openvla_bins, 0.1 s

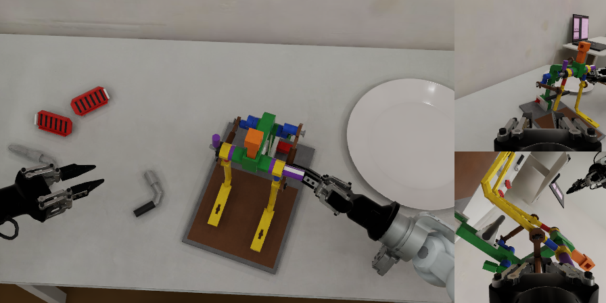R 118 29 976, -84 -53 10, -24 21 -95, 12. L -226 40 918, 80 -28 53, 55 68 -49, 34. Camera 1092, 0 -42 -91

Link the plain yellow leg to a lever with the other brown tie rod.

128 128 129 123 126 129 0 128 128 128 128 128 128 99
